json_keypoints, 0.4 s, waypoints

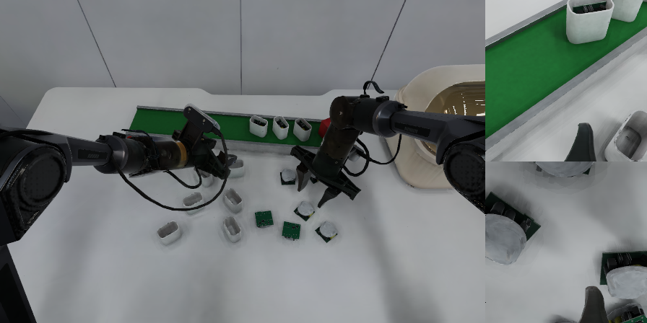R 338 -129 57, -21 19 -96, -72 -69 2, 51. L 425 80 101, 53 -58 -62, -71 -70 5, 62. Camera -13 33 677, 58 0 -82, -1 -100 0
{"right": {"points": [362.5, -151.0, 171.8, 363.3, -103.9, 55.9, 312.1, -153.1, 57.2]}, "left": {"points": [361.2, 149.3, 174.9, 395.9, 50.9, 102.9, 453.9, 108.5, 98.7]}}

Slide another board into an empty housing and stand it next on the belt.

{"right": {"points": [362.4, -151.1, 171.9, 363.8, -103.5, 55.9, 311.6, -153.7, 57.3]}, "left": {"points": [307.2, 167.7, 179.7, 342.9, 68.9, 108.4, 400.5, 128.0, 103.3]}}
